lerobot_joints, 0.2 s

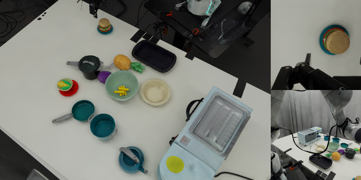R joints -35 24 5 -119 -9 147 -133, 520 -307 155, 3 -8 -100, -94 -34 0, 88. Camera 995 513 981, -31 -34 -89, -74 67 1
{"j1.pos": -34.7, "j2.pos": 24.1, "j3.pos": 4.9, "j4.pos": -119.3, "j5.pos": -9.0, "j6.pos": 147.1, "j7.pos": -133.0, "grip.pos": 100}

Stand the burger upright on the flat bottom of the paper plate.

{"j1.pos": -38.6, "j2.pos": 26.0, "j3.pos": 6.7, "j4.pos": -118.1, "j5.pos": -5.1, "j6.pos": 144.2, "j7.pos": -138.5, "grip.pos": 100}
